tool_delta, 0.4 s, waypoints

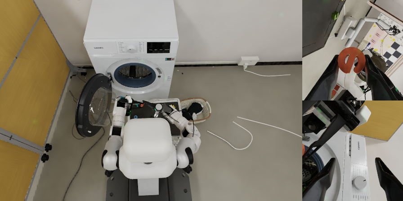R -35 938 478, -92 -12 37, 2 -96 -28, 41. L -54 1000 488, 91 39 17, 25 -82 51, 24. Camera 1608, 1 89 46, 100 -1 0

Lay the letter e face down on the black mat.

R506473465527538443500 L500500500500500500494
